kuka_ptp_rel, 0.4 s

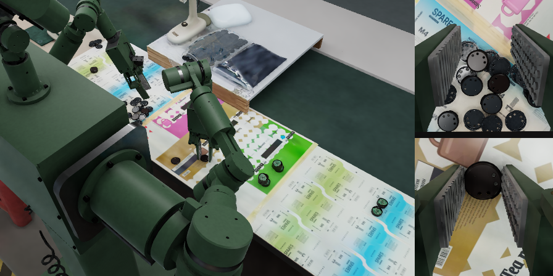R joints 156 -119 26 43 49 -98 -141, 426 -30 15, 0 0 -100, 42 -91 0, 28. L joints -117 -91 121 -120 -23 122 3, 453 254 110, 22 -26 -94, -77 -64 0, 37. Camera -212 -578 1022, 52 43 -74, 65 -76 0

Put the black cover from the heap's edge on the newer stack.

R: PTP_REL {A1 1.16, A2 0.00, A3 0.95, A4 1.02, A5 0.44, A6 -1.59, A7 0.45}
R: GRIP(23.8)
L: GRIP(37.7)
